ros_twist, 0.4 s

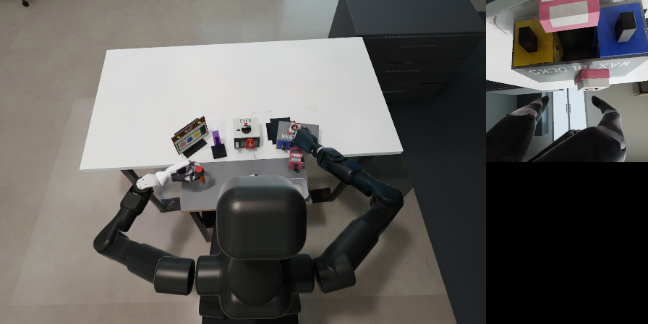R 577 -237 130, 79 -22 -56, 30 95 4, 54, tips 0 86 170, 0 156 180, -12 94 122, -29 102 125, -46 106 121. L 386 191 168, -43 -90 -2, 90 -43 2, 22, tips -2 108 157, -2 156 162, 11 110 106, 31 106 108, 49 108 108. Camera -92 20 1174, 46 0 -89, -2 -100 -1

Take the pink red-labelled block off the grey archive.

right_twist: {linear: {x: 0.018, y: 0.002, z: -0.007}, angular: {x: -0.02, y: -0.01, z: -0.02}}
right_gripper: {position: 0.054}
right_thumb: {thumb_x: 0.000, thumb_y: 0.000, thumb_z: 0.000}
right_index: {index_x: 0.000, index_y: 0.000, index_z: 0.000}
right_middle: {middle_x: 0.000, middle_y: 0.000, middle_z: 0.000}
right_ring: {ring_x: 0.000, ring_y: 0.000, ring_z: 0.000}
right_little: {little_x: 0.000, little_y: 0.000, little_z: 0.000}
left_twist: {linear: {x: 0.000, y: 0.000, z: 0.000}, angular: {x: 0.00, y: 0.00, z: 0.00}}
left_gripper: {position: 0.000}
left_thumb: {thumb_x: 0.000, thumb_y: 0.000, thumb_z: 0.000}
left_index: {index_x: 0.000, index_y: 0.000, index_z: 0.000}
left_middle: {middle_x: 0.000, middle_y: 0.000, middle_z: 0.000}
left_ring: {ring_x: 0.000, ring_y: 0.000, ring_z: 0.000}
left_little: {little_x: 0.000, little_y: 0.000, little_z: 0.000}
